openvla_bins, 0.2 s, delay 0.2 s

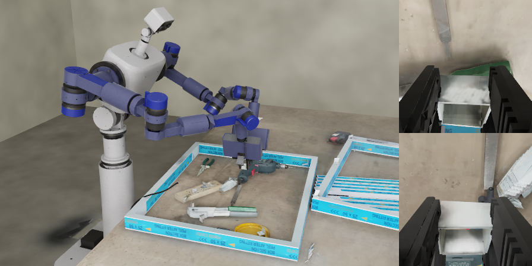R 180 133 1727, 12 75 65, -94 -12 31, 23. L 194 122 1760, -13 99 -1, 95 12 -30, 23. Base. Camera 871, 0 -94 -34

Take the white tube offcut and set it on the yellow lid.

128 128 128 128 128 128 52 128 128 128 128 127 128 127 128 128 128
